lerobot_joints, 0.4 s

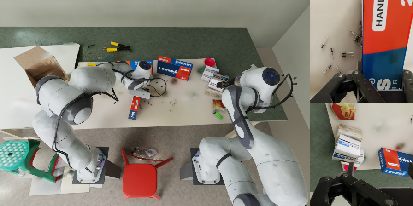R joints -3 -63 -9 -161 -3 126 -10, 344 -437 379, 46 2 -89, -2 100 1, 88. L joints -38 10 1 -128 13 131 -42, 426 93 132, 2 19 -98, 11 98 19, 50. Camera -170 -18 1146, 46 -1 -89, 0 -100 2
{"right_j1.pos": -2.6, "right_j2.pos": -63.2, "right_j3.pos": -8.7, "right_j4.pos": -161.5, "right_j5.pos": -2.8, "right_j6.pos": 125.8, "right_j7.pos": -9.5, "right_grip.pos": 100, "left_j1.pos": -38.5, "left_j2.pos": 10.2, "left_j3.pos": 0.6, "left_j4.pos": -127.8, "left_j5.pos": 12.8, "left_j6.pos": 131.4, "left_j7.pos": -41.6, "left_grip.pos": 56}

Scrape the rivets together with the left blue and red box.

{"right_j1.pos": -2.6, "right_j2.pos": -63.2, "right_j3.pos": -8.7, "right_j4.pos": -161.5, "right_j5.pos": -2.8, "right_j6.pos": 125.8, "right_j7.pos": -9.5, "right_grip.pos": 100, "left_j1.pos": -42.9, "left_j2.pos": 21.5, "left_j3.pos": -2.2, "left_j4.pos": -113.3, "left_j5.pos": 11.2, "left_j6.pos": 127.8, "left_j7.pos": -48.9, "left_grip.pos": 11}
